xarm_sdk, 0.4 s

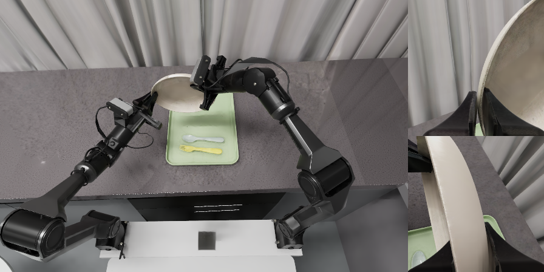R 346 4 272, 48 71 -52, 87 -32 38, 15. L 332 136 229, 84 -53 14, -53 -85 -9, 5. Camera -176 -26 798, 54 1 -84, 0 -100 -1
right.set_servo_cartesian([345.9, 4.0, 271.9, 143.7, -50.1, 99.2])
right.set_gripper_position(125)
left.set_servo_cartesian([332.1, 135.7, 229.4, -32.2, -80.8, 180.0])
left.set_gripper_position(44)

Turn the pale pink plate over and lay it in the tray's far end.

right.set_servo_cartesian([344.2, 0.8, 281.8, 142.1, -50.4, 100.0])
right.set_gripper_position(50)
left.set_servo_cartesian([328.9, 132.4, 250.9, -17.8, -76.2, 164.4])
left.set_gripper_position(0)
